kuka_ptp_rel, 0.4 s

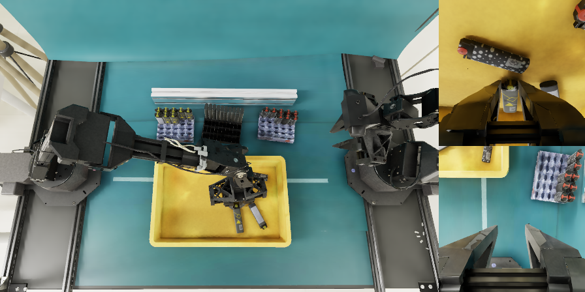R joints -17 -46 45 8 66 -19, 40 -257 213, 1 42 -91, 100 0 2, 31. L joints -3 37 -9 -22 61 -91, -98 -33 15, -34 -3 -94, 14 -99 -2, 19. Camera -158 24 806, 29 -1 -96, 0 -100 1

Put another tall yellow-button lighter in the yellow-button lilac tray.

R: GRIP(32.0)
L: PTP_REL {A1 -2.74, A2 -9.18, A3 5.84, A4 15.43, A5 3.52, A6 -8.25}
L: GRIP(4.0)
